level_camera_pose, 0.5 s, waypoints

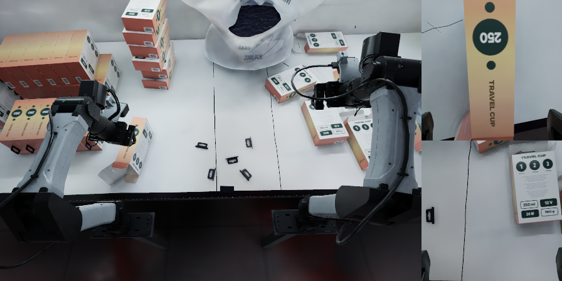R 332 541 428, -4 88 47, 100 2 4, 98. L -314 669 385, 6 97 23, 98 -2 -18, 89. Camera 851, -2 87 49, 100 2 0
R583635357496588547600502504098 L422667346506597523598498482089

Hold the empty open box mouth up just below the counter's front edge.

L422673346505597523598499483088
